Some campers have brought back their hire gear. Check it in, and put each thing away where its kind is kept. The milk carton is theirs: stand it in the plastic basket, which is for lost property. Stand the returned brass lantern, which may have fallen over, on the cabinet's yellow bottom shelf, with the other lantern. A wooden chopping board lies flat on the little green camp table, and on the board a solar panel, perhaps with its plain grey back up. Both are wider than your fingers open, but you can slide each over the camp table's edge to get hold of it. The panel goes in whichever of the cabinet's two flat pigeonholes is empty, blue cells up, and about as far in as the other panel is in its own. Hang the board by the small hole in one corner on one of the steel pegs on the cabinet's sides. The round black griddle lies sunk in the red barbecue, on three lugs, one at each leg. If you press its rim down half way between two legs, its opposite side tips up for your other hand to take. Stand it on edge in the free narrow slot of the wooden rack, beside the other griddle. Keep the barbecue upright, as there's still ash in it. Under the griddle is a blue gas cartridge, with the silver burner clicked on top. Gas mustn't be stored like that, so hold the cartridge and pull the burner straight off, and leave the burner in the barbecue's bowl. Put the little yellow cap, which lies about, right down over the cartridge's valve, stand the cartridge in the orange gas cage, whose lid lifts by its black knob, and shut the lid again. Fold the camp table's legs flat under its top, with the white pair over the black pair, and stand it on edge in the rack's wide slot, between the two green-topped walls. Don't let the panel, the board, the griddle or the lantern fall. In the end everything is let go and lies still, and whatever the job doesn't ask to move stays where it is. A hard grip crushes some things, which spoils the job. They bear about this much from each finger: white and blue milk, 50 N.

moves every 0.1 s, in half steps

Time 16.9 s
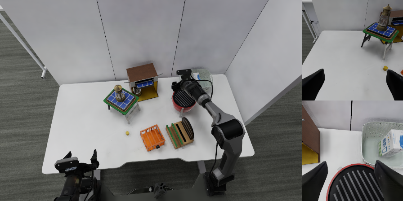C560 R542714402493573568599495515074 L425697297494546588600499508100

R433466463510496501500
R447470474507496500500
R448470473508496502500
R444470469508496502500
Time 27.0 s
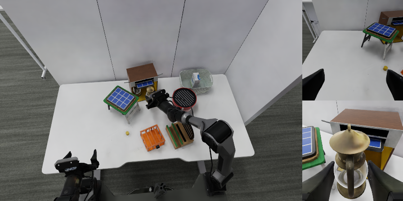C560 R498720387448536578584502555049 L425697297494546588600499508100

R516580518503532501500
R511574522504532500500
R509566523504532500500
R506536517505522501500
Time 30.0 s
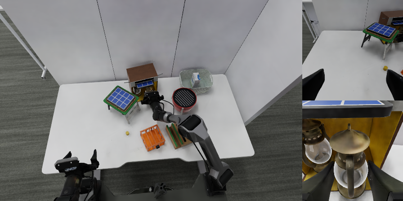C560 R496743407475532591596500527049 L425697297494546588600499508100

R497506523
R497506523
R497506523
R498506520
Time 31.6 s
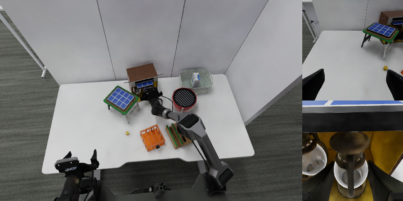C560 R494745414475534591596500527049 L425697297494546588600499508100

hold
hold
R500500500500498500514 L506496525493506500480
R500500500500498500512 L510490548486512499480
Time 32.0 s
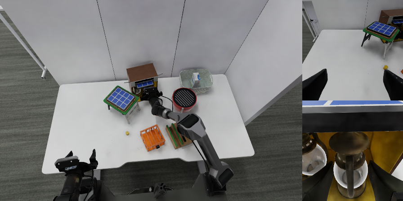C560 R494745414474534591596500527057 L425697299494549587600499507085

R500500500500500500506 L516484572481518500490
L522478583480522498500
L523480580483522499500
R502494480 L524482582485520498500
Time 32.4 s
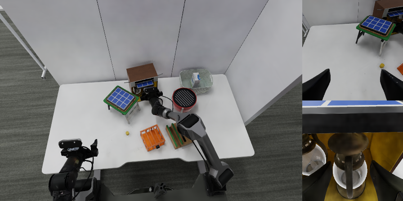C560 R494745414474534590596500527060 L427695311503560580600500496080

R506488459 L523486584485520498500
R511482449 L524486586483520499500
R514470438502498503495 L525490588485520498500
R517464431501498506495 L526492589485520498500
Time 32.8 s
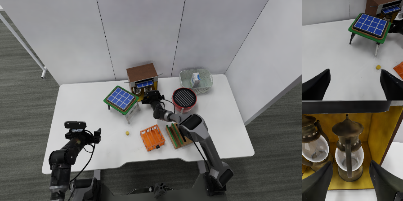C560 R497744406474536590596501527057 L431694324511569571599498486080

R519462430501498506490 L527494587486520499500
R512462432498498515490 L527496587487520498500
R506464433496496524490 L527498587487518498500
R504466437494496529490 L529500586487518498500
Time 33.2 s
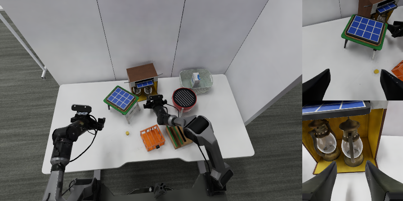C560 R499740395470537588595510528043 L434694339518575563597497476080

R499468444494496532492 L529504586486518497500
R493470450494496532500 L530510585486518497500
R490472457493494530500 L530510580486520497500
R488472461493494530500 L531512577486520497500
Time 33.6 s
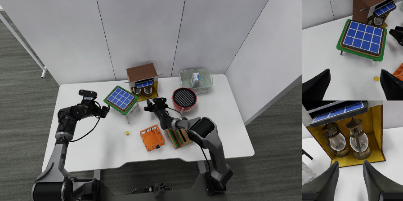C560 R499736387462536585592528528037 L437695354524580555594495467080

R487472463491494531500 L531514577486520497500
R487474463491494531500 L532516576486520497500
R485474464490494530500 L532522576486520497500
R486474466490494530500 L534524575486520497500
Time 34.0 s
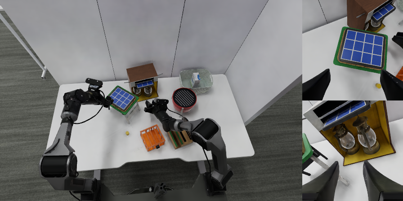C560 R497733382455534582585546528037 L441698368529583547591492459080

R485474467490494530500 L532526572488520496500
R486474469490494530500 L532534567490520495500
R486474469490492530500 L531542566490520495500
R484474470490492530500 L531544563490520495500
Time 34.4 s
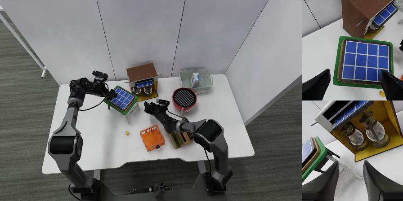C560 R495730378447533578575561526037 L444704381534585539586488451080

R484472470488492531500 L526558547492516495500
R484470470487492533500 L523570530495512496500
R488474472488494531500 L519566519498508497500
R487472471486492532500 L514542512
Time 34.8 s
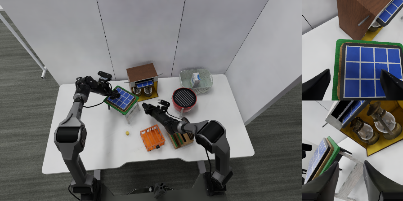C560 R492727374439529574563575522037 L446715386537586534583486446080

R485470467484492535500 L511520507
R481470465480490540500 L511506503
R482470466479488543500 L510502501
R484470465479488543500 L510502501
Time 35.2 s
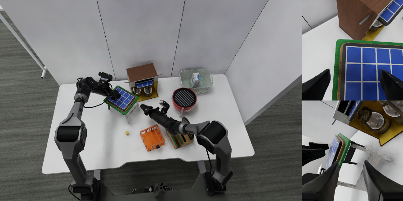C560 R488724369430524568544589514037 L446716386537586535583486446080

R487472468480488540500 L510502501
R493476476485492530500 L507502500
R493480481486492527500 L504502500
R494482483487492524500
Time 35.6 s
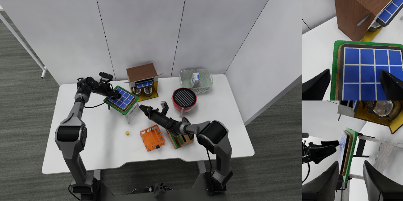C560 R486721366424518562527596506037 L447716386539586535582485445080

R495484480485492525500
R495492480485492525500
R495500480485492525500
R496506481485490525500
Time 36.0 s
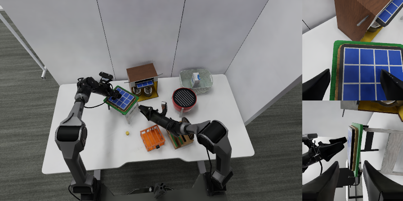C560 R485719363419511558513599499037 L447716386539586535582485445080

R498512485489492516500
R501510490494496509500
R501508495
R502508496
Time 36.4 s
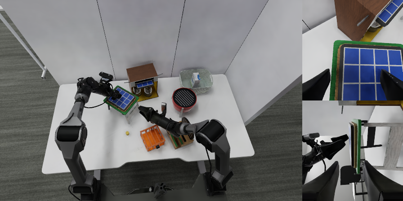C560 R484720362417509556508600495037 L447716386539586534582485445080

R502508496
R502508496
R502506496
R502504496
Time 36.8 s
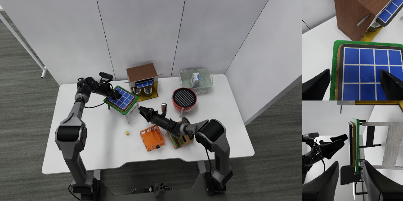C560 R484720362417509555507600495037 L447716386539586534582485445080

hold
hold
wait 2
L501508502
L502516503
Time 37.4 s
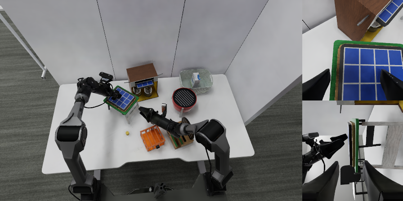C560 R485721362417509555507600495037 L447717386539586534582485445080

L504514502
L504508502
L508500498
L512498493
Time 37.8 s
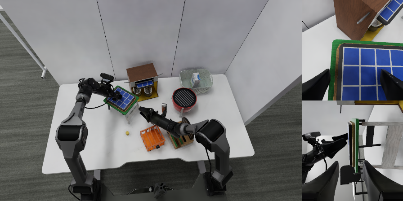C560 R485721362417509555508600495037 L448719386539586534582485445080

L521498488
L525494483
L530488480
L537490475
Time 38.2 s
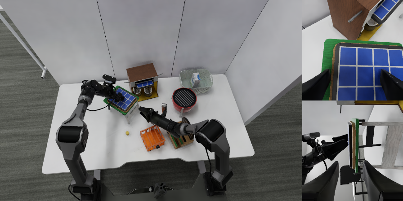C560 R485721362417509555508600495037 L452719384539586535582485445080

L528492481
L524492481
L521494480
L521496480
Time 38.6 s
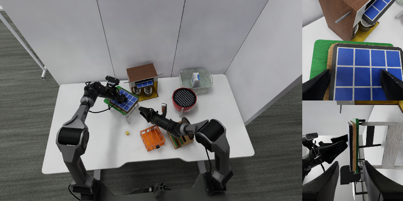C560 R485721362417509555508600495037 L456719382539585535582485445080

L516496483
L513496487
L512496486
L516496483
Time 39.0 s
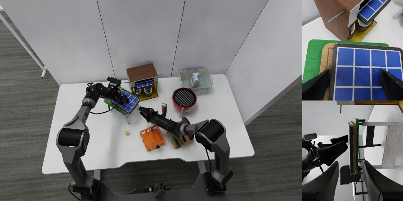C560 R485721362417509555508600495037 L458719381539585535582485445080

L517496482
L516496483
L509496488
L504496491
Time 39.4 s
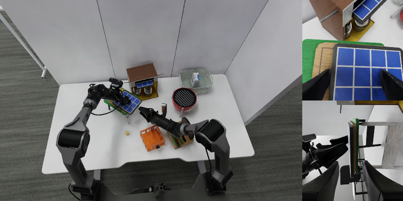C560 R485721362417509555508600495037 L460719379539585535582485445080

L503496493
L501496495
L500496493
L500496493
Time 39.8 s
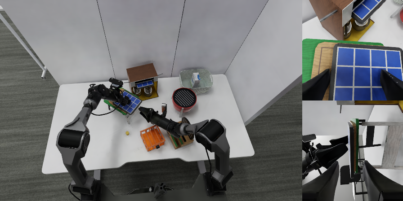C560 R485721362417509555508600495037 L461719379539585535582485445080

L500496496
L501496497
hold
hold
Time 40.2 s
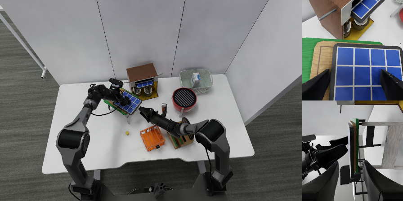C560 R485721362417509555508600495037 L461719378538586534582485445080

hold
hold
hold
R482500513499498498500 L491480508
R463502525 L484462512
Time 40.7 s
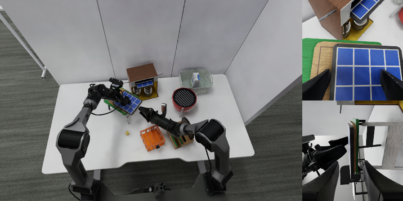C560 R484721363417509556508600495037 L461717378539586534582485444080

R451502535 L476446515
R451504532 L472446515
R463504520 L475460513
R478502511 L477468512
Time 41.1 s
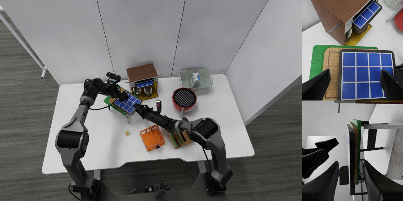C560 R477722367417510555509600496037 L459709380539585534581485444080

R490500506 L478472511
R494498506 L478474511
R495498503 L481482511
R495498503 L483488510
